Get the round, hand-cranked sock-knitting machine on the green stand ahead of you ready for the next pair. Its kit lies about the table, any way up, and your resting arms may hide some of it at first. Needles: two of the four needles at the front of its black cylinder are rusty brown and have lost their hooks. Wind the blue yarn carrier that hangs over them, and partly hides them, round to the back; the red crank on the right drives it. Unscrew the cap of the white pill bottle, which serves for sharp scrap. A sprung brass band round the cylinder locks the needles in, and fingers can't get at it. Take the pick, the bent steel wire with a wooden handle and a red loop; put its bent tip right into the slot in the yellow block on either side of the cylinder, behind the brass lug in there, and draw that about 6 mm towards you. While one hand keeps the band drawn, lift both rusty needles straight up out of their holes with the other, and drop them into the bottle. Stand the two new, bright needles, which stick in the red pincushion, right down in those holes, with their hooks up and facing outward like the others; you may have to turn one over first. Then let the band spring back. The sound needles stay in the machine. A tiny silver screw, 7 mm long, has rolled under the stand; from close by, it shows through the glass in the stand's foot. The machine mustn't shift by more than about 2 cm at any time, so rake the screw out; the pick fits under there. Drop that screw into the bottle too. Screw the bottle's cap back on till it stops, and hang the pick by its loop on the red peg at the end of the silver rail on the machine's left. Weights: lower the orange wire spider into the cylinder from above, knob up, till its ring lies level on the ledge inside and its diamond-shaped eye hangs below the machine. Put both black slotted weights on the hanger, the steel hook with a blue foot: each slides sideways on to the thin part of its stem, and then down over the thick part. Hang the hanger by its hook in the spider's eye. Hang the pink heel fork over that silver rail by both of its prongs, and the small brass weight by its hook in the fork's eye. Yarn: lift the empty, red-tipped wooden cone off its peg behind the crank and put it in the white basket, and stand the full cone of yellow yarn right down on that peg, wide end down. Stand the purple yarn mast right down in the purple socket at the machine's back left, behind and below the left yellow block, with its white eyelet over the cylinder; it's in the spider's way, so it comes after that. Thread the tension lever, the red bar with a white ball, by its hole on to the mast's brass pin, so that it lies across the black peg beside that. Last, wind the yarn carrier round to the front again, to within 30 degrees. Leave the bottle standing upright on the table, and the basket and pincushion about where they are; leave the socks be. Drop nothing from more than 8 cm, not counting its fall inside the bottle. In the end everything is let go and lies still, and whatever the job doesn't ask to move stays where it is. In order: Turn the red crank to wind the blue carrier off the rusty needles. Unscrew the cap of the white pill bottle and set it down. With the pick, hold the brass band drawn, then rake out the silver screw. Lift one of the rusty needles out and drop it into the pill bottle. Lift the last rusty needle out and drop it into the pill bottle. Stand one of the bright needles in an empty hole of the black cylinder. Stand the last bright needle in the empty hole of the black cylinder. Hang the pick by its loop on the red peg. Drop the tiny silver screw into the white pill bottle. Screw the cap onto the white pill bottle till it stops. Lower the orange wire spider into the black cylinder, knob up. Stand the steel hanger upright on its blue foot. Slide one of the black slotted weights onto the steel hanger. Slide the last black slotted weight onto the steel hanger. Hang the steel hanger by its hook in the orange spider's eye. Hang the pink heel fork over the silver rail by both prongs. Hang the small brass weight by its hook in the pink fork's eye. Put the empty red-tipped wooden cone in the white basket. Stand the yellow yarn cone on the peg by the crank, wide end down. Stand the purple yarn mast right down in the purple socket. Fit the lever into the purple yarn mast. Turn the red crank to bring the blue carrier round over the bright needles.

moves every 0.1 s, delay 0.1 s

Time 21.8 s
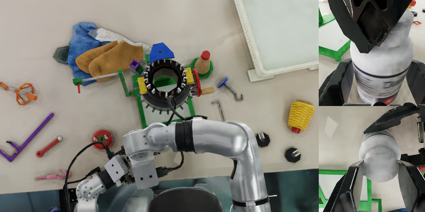C574 R492709277502600499405501468038e536652278 L495720280581520555556500417056e459705209

R499500500499478500490
R499500500499478501490
R499500500499485501490
R499500500500493501490e498497499
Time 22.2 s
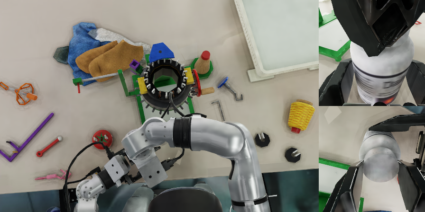C574 R492709277502600499417501444038e535653278 L495720280581520555556500417056e459705209

Re498496499
hold
hold
hold
